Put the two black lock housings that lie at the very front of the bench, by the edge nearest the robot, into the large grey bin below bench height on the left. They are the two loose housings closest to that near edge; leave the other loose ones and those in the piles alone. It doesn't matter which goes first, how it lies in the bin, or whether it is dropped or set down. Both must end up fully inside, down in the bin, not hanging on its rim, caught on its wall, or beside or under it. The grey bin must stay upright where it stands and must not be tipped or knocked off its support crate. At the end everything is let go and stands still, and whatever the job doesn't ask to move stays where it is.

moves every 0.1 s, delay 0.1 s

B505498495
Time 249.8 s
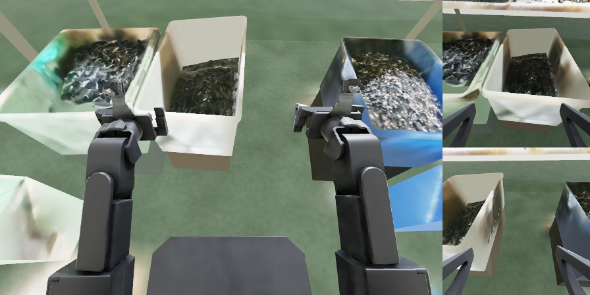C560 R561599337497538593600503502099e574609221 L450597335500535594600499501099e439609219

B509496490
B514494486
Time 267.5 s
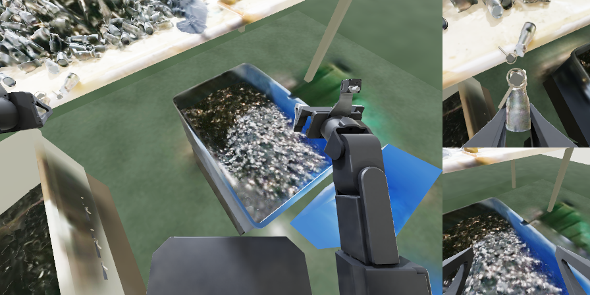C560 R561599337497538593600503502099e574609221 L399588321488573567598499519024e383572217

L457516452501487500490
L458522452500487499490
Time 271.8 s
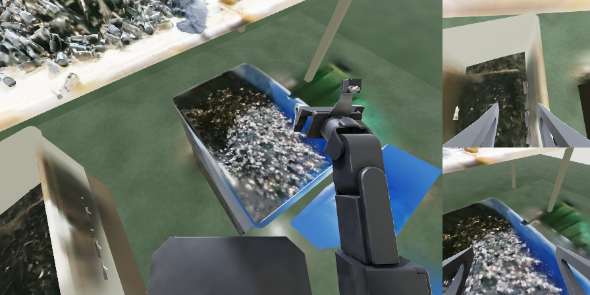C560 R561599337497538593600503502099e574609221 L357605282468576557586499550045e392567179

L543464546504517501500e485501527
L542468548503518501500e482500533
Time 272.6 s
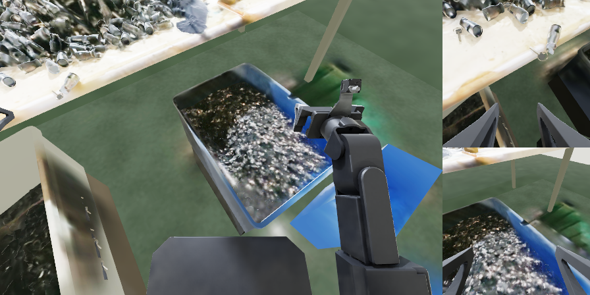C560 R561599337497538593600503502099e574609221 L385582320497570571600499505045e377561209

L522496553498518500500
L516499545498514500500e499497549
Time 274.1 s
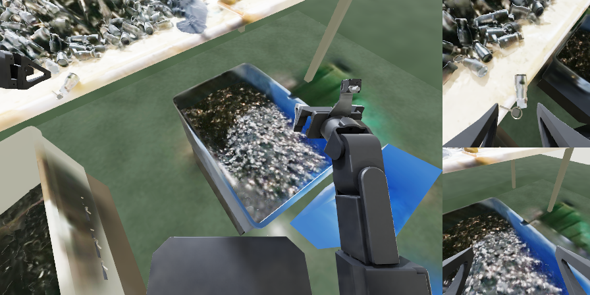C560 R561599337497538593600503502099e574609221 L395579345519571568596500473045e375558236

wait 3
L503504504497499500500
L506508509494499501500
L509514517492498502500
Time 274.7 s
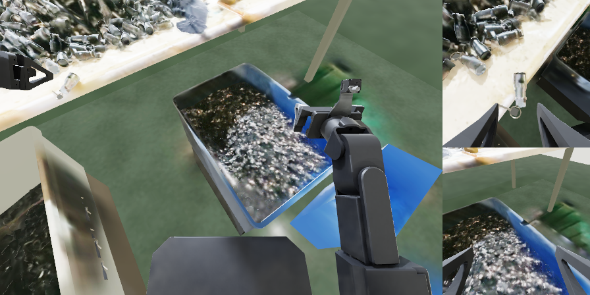C560 R561599337497538593600503502099e574609221 L396580346518573566597499474045e375558238

L508519521490496503500
L508524522492497501500
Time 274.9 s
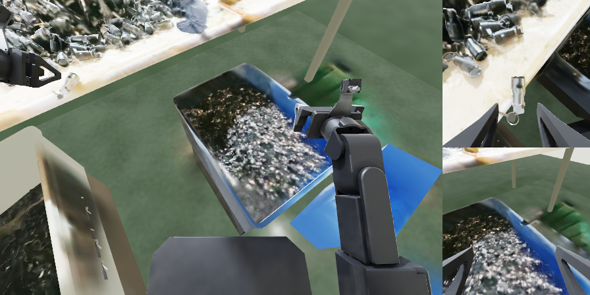C560 R561599337497538593600503502099e574609221 L398583349515578561597500476045e377560243

L507525522495499500500
L499523516497498501500
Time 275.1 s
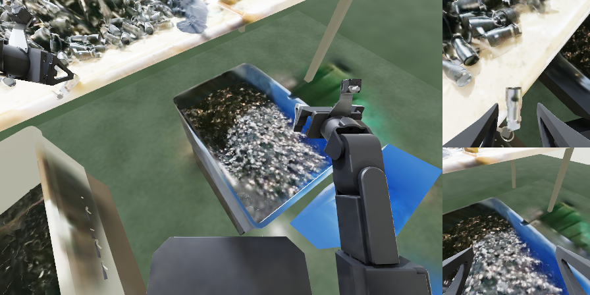C560 R561599337497538593600503502099e574609221 L401588353514580558597499477045e380562249

L498518512
L498511507
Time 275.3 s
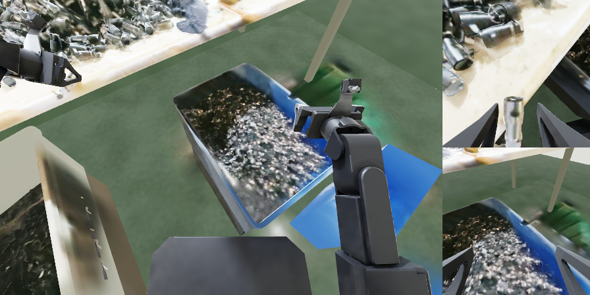C560 R561599337497538593600503502099e574609221 L401592356514581557597499478045e382563252

L498508505
L497503504500500500460
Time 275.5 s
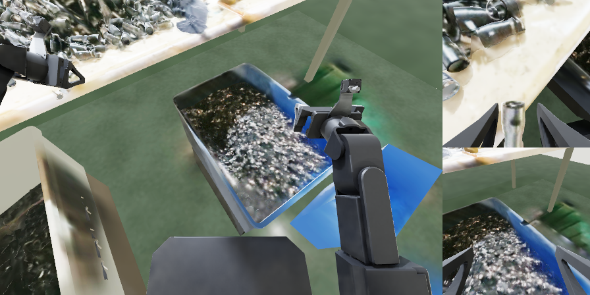C560 R561599337497538593600503502099e574609221 L401594357513581556598499478045e383564253

L497501502500500500460
L497499501500499500469
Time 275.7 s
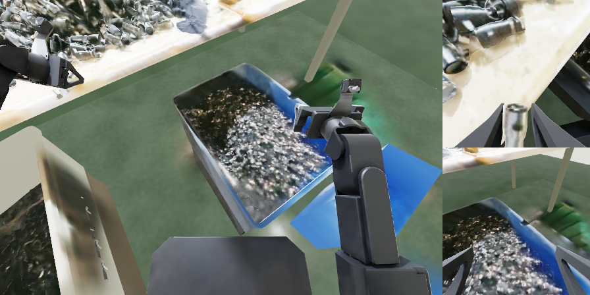C560 R561599337497538593600503502099e574609221 L401595358514582556597499478028e383564253

L497499501500499500477
L498499501500500500477
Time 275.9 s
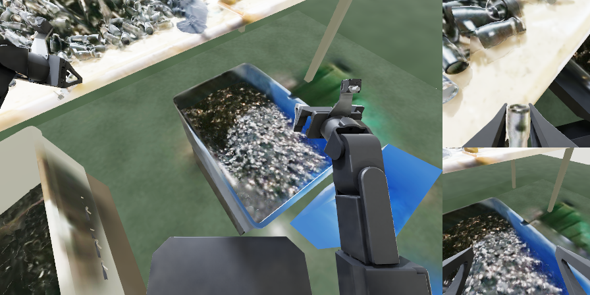C560 R561599337497538593600503502099e574609221 L401595358514582556597499478024e383564253

L498499501500500500477
L498493499501499500490
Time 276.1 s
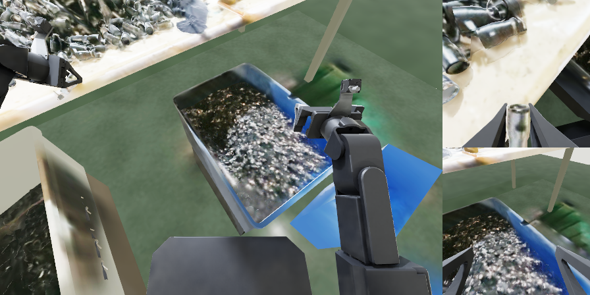C560 R561599337497538593600503502099e574609221 L401595358514582556598499478024e383564254

L498487497
L498476494503500500490
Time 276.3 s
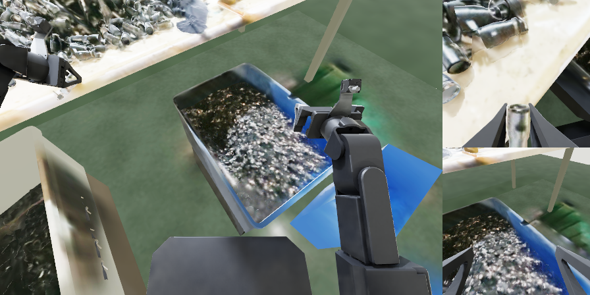C560 R561599337497538593600503502099e574609221 L401595358513582556598499478024e383564254

L498466492506501500490
L493460490507501501490
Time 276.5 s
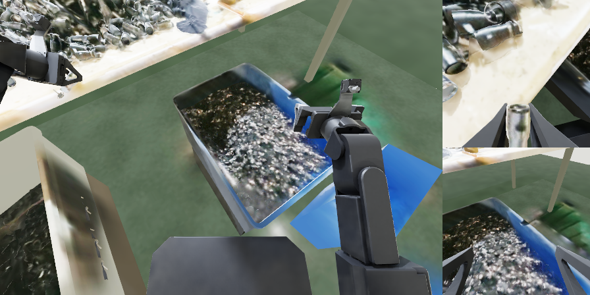C560 R561599337497538593600503502099e574609221 L403591357515581557597497478024e382563253

L491463488505500501490
L495478491503500501490
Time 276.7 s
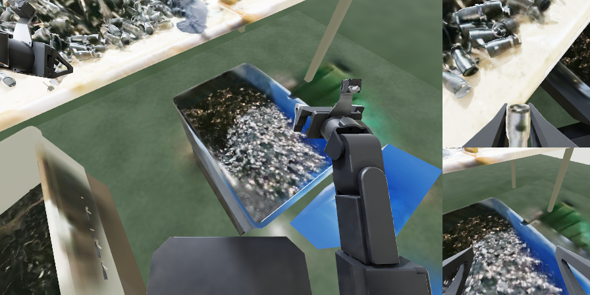C560 R561599337497538593600503502099e574609221 L401584356515578560597498478024e381562251

L497489495
L497498496
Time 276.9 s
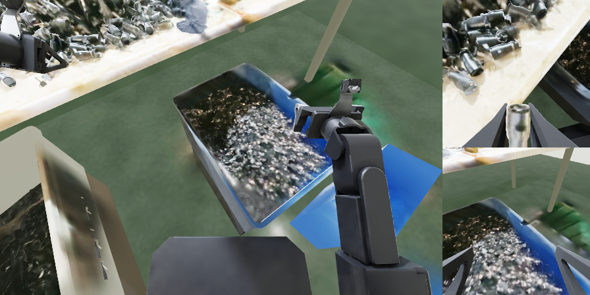C560 R561599337497538593600503502099e574609221 L401580355516577561597498477024e380561250

L496498497
L496497497
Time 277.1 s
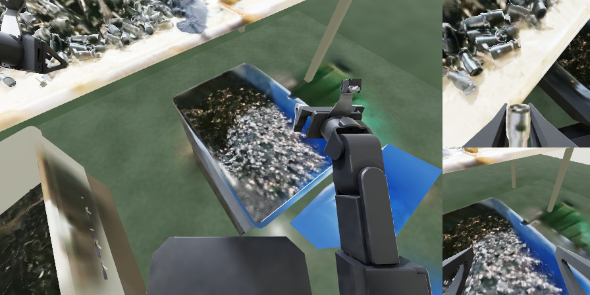C560 R561599337497538593600503502099e574609221 L401581355516577561597498477024e380561250

L496497497
L497497497
L497497498
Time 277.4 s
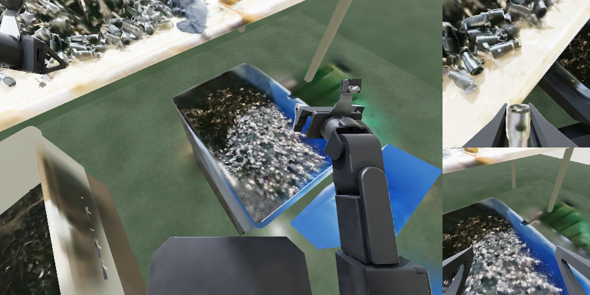C560 R561599337497538593600503502099e574609221 L401581355515578561597499477024e380561250

hold
hold
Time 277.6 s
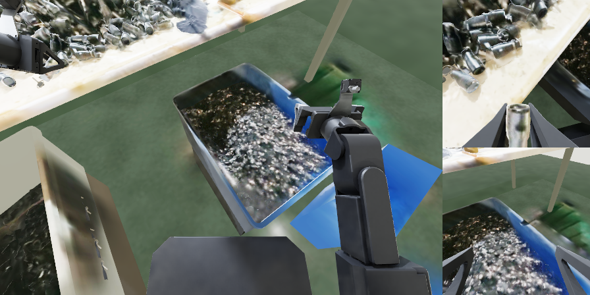C560 R561599337497538593600503502099e574609221 L401580354515577562597499477024e379560249

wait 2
L495501488501496500490
L490503476501493500490
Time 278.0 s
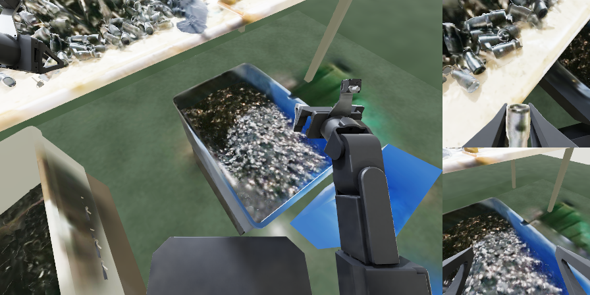C560 R561599337497538593600503502099e574609221 L400580354514577562598499479024e379560248

L484505456502490501490
L480503447503486501490
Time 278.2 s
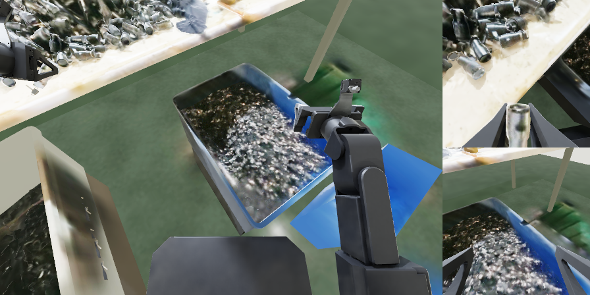C560 R561599337497538593600503502099e574609221 L396581348510577564599499486024e377561241

L480504439503486501490
L482503441504487501490
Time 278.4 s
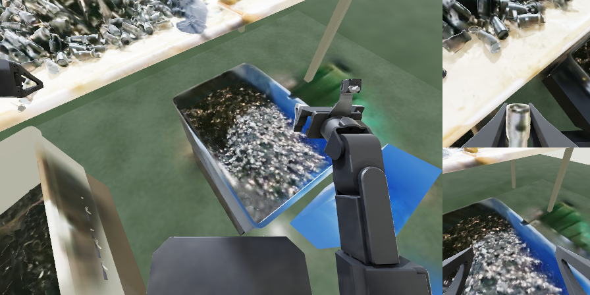C560 R561599337497538593600503502099e574609221 L391583337501576565600499498024e375560229

L480507442502486501490
L478509444502486501490
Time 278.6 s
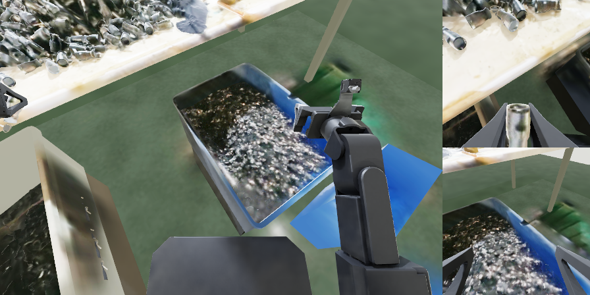C560 R561599337497538593600503502099e574609221 L386584325494575566600500509024e375559217

L476514446503486499490
L475524445501485497490e528523444
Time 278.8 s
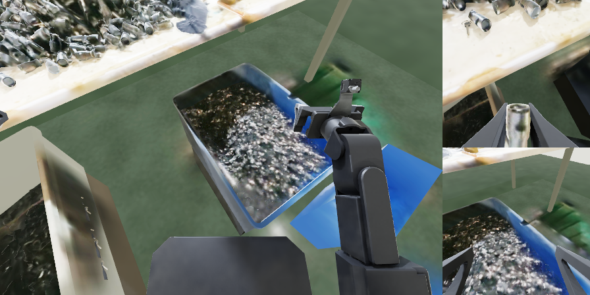C560 R561599337497538593600503502099e574609221 L380585314486573567598502519024e377560206

L471529447500484497490e531522450
L469529450500484497490
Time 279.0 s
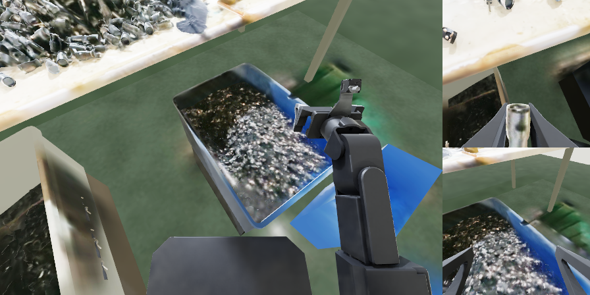C560 R561599337497538593600503502099e574609221 L374589304479573565596501529024e382563195

L467534451498485497490
L464539453498485497490
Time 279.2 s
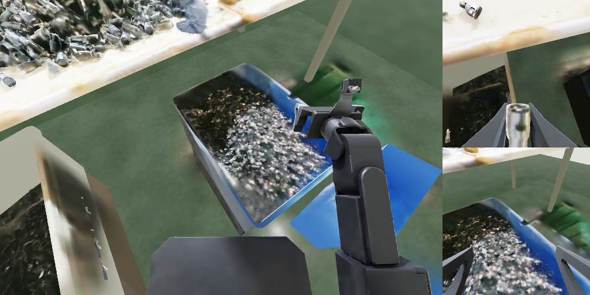C560 R561599337497538593600503502099e574609221 L369593295474572564593500537024e387565187

L460546454496484497490
L459550454495484496490
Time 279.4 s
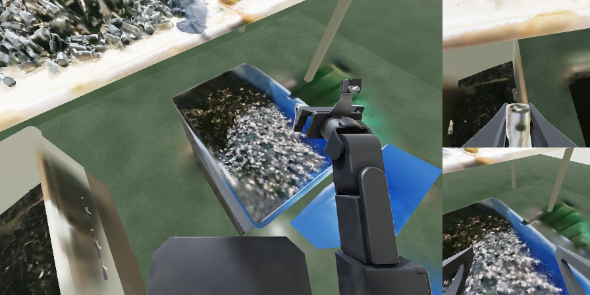C560 R561599337497538593600503502099e574609221 L364597289471572563590499543024e390566182

L459551456495485496490
L458552455495485496490
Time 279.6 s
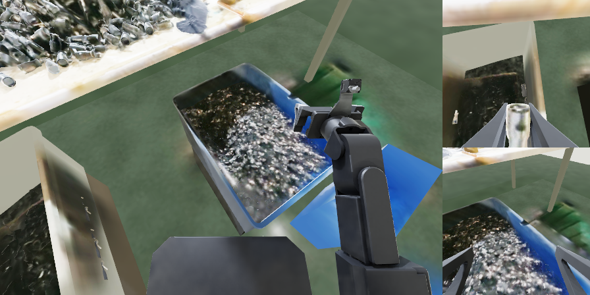C560 R561599337497538593600503502099e574609221 L355607280465574557585499552024e393567178

L460554454495486495490
L461554453495485495490
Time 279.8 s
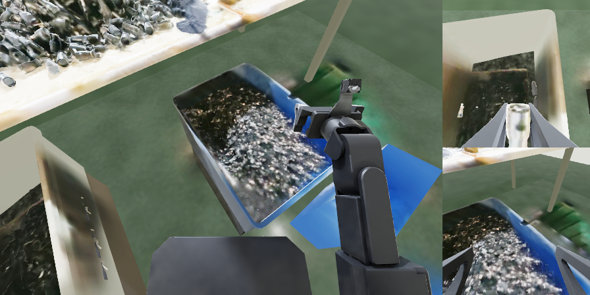C560 R561599337497538593600503502099e574609221 L348615274462576553581499559024e395568177

L460555452494484495490e509512501
L462554454495485495490
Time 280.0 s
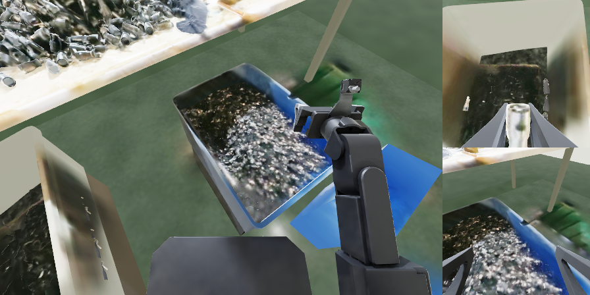C560 R561599337497538593600503502099e574609221 L340623266459578548576500565024e396569177

L467547461497486496490
L474540467497489496490
